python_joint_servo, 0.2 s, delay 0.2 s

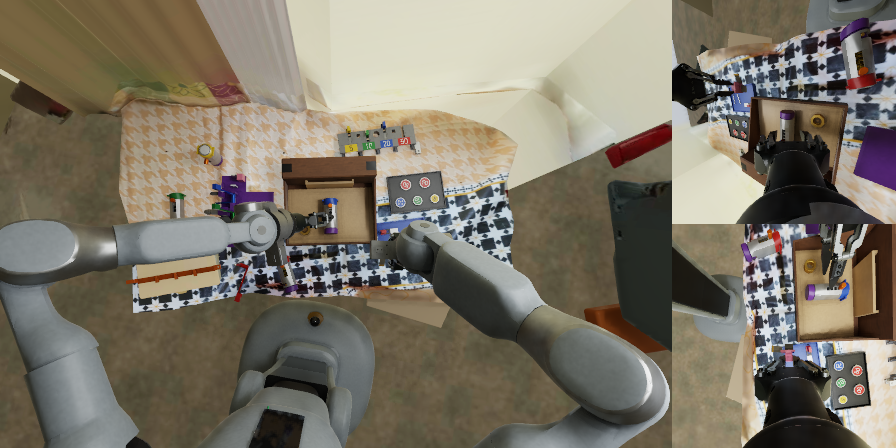R joints 43 62 -117 100 53 -26 -31, 422 -177 62, 0 7 -100, 99 16 1, 16. L joints -23 -53 97 -101 17 2 25, 480 17 61, 27 -44 -86, -19 85 -49, 55. Camera 364 -40 1082, 10 2 -99, 18 -98 0
right.servo_j([0.749, 1.075, -2.036, 1.744, 0.916, -0.452, -0.543])
right.gripper.move(0.016)
left.servo_j([-0.399, -0.919, 1.685, -1.765, 0.288, 0.037, 0.442])
left.gripper.move(0.055)

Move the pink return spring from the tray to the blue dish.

right.servo_j([0.681, 1.060, -2.078, 1.759, 0.866, -0.419, -0.481])
right.gripper.move(0.000)
left.servo_j([-0.393, -0.920, 1.685, -1.763, 0.297, 0.043, 0.433])
left.gripper.move(0.054)
